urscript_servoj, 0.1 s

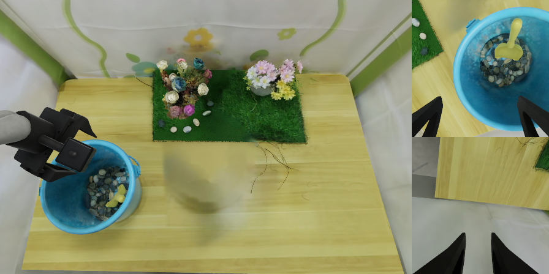R joints -105 127 -95 -138 -7 -12 -78, 190 -330 362, 14 0 -99, 96 25 14, 26. L joints -92 73 -102 -92 12 -23 -58, 349 295 257, -3 -25 -97, -91 41 -8, 78. Camera 219 35 731, 33 2 -95, 1 -100 -2
servoj([-1.8265, 2.2159, -1.6571, -2.4055, -0.1224, -0.2045, -1.3565]) # right
rq_move(180) # right
servoj([-1.6101, 1.2730, -1.7731, -1.6095, 0.2042, -0.3967, -1.0134]) # left
rq_move(34) # left

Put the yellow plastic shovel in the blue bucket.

rq_move(181) # right
servoj([-1.6916, 1.2450, -1.7844, -1.6546, 0.1151, -0.2644, -0.9957]) # left
rq_move(0) # left
